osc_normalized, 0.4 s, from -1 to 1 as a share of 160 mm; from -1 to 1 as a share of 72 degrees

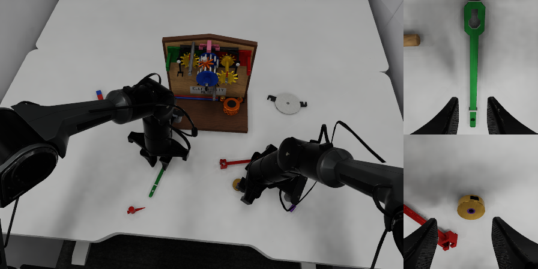R 280 -124 48, 15 32 -94, -92 40 -2, 47. L 301 90 50, -17 5 -98, -24 -97 -1, 24. Camera 16 -43 702, 50 5 -87, 10 -99 0

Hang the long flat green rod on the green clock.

[0.006, -0.005, 0.003, 0.001, -0.002, 0.002, 0.08, -0.002, -0.001, 0.001, 0.000, 0.000, 0.000, 0.50]
